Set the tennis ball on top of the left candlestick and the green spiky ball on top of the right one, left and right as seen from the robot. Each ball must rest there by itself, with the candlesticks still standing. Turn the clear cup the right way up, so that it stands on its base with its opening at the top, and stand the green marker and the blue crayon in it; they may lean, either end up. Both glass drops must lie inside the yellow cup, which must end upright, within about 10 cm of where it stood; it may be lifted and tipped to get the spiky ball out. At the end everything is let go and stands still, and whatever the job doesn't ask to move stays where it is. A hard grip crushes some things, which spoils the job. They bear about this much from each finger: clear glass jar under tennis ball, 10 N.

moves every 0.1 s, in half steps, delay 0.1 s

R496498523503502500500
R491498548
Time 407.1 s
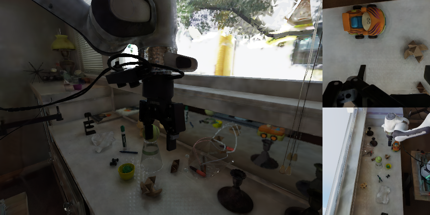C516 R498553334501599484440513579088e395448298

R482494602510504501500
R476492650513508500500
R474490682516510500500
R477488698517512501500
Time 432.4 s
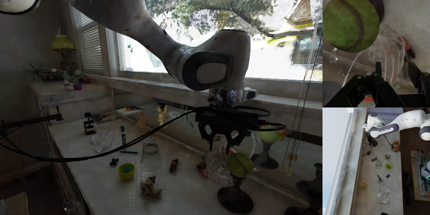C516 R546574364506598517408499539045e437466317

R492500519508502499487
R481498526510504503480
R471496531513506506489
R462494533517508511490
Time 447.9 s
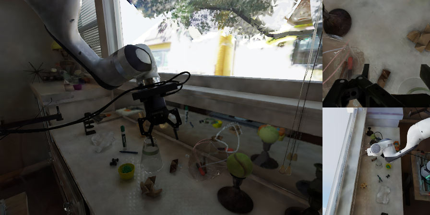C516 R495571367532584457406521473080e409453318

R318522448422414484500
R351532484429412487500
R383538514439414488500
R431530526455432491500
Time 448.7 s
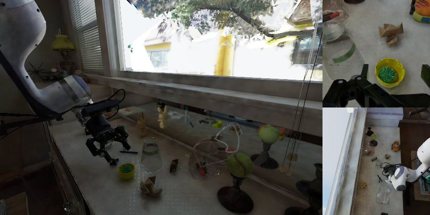C516 R463582370566560455443502418081e400452324

R514486493491494495500
R512486492493494496500
R511486493493494496500
R510488495495496496500
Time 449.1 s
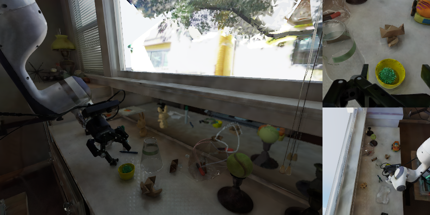C516 R464582370567559455444501417081e401453324

R507490495
R503494497
R500496497
R500498497
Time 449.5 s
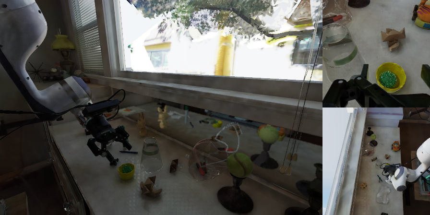C516 R465581370569557455445500416081e401453324

hold
hold
hold
hold
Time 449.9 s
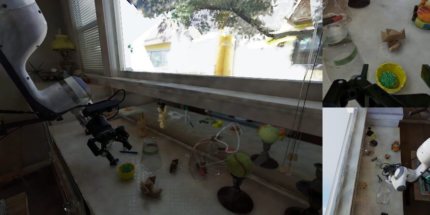C516 R465581370569557455445500416081e401453324

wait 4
R504522495
R511544491
R517570489
R522594487
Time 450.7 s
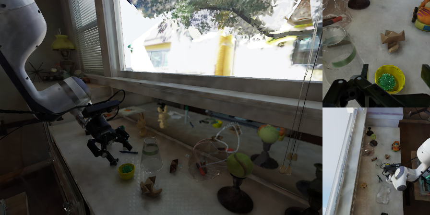C516 R466582369570556455446500416081e401453325

R521594491
R517588496
R512564502
R508544509
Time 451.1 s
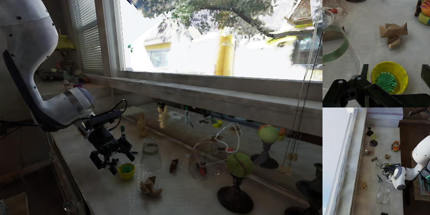C516 R469592365570556455447499415081e406456329

R506530515
R507524516506504502500
R506522515504502501460
R505522512503502503460
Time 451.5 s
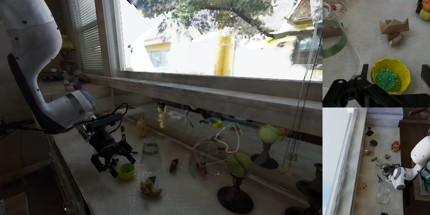C516 R469594366570556456447500415077e407457331

R502518507502502501460
R500512503502502501460
R499504502500500500460
R497504500500500500460
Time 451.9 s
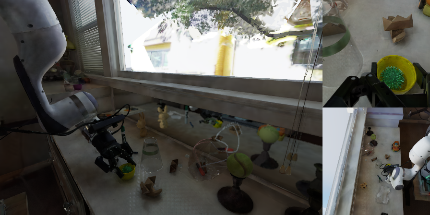C516 R470595367569557455446500416057e409458333

R496504499500500500460
R496504499499500502460
R496504499
R496504499
R493488496505506497490
R491472495511512493490
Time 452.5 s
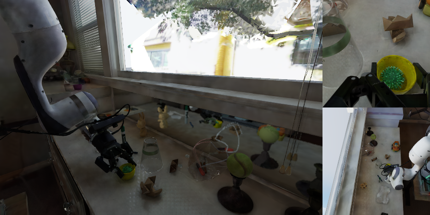C516 R470595367569557455445500416057e409458333

R479462485532534480490
R465452473551556467490
R459450462568578453490
R455450454575590443490
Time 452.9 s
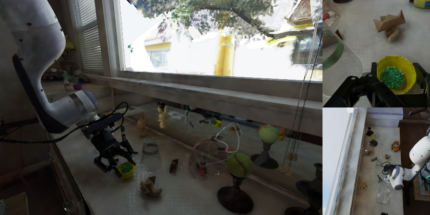C516 R468594366567558454433520429057e408457332

R460450451578598435490
R465452455578600430490
R470454461576600426490
R474454465573600423490
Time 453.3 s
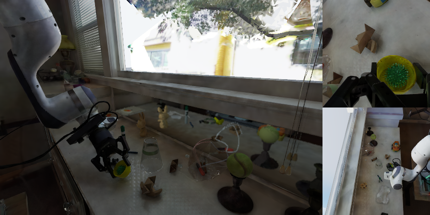C516 R465592362561559447424563482057e406456330

R476462472569596425490
R480466478565594426490
R480480480560592425490
R477492481558592426490
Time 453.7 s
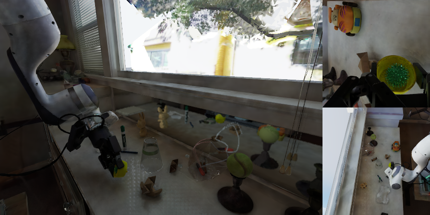C516 R463590360556558441458581540057e406456329

R476502482552584429490
R477510483547576432490
R483510486543568437490
R486506488542564438490
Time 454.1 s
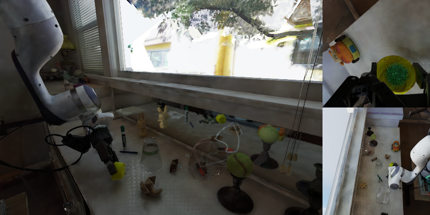C516 R461592359552558437509569571057e407457331

R488502490539558441490
R488500492539556444490
R488496492530544455490
R490494494524536465490
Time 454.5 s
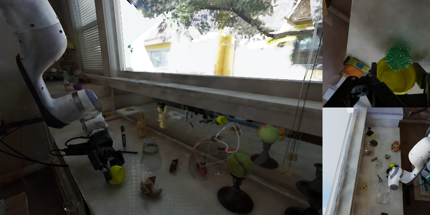C516 R461595358551557435548544576057e408458334

R491492495514522480490
R491488495506514490490
R491488495503508497490
R491488495
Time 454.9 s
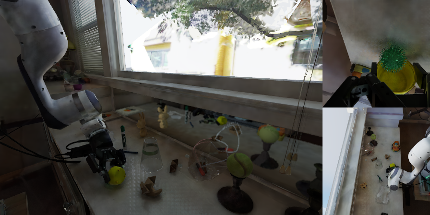C516 R461596358551556435560531574057e408459335

R490488494
R490488494
R491488495
R493488496
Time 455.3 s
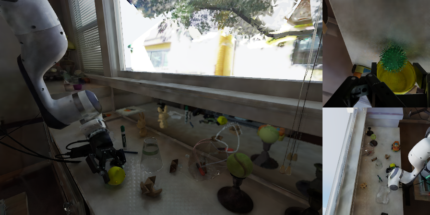C516 R460596358550556434561530573057e408459335

R495488496
R498488496
R501490496
R501492493
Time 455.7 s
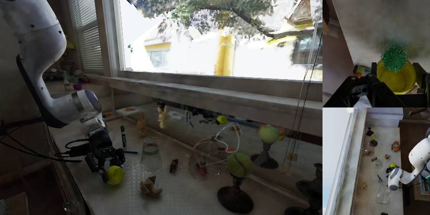C516 R459595358550557434562530573057e407459335

R501494493
R498498493
R497500495
R498500496
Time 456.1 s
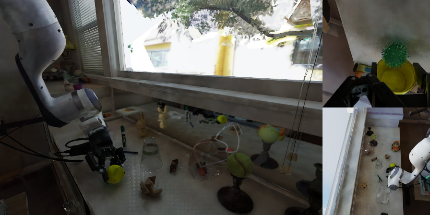C516 R460594358550556434562531573057e406458334

hold
hold
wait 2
R510486495499498502490
R517470489
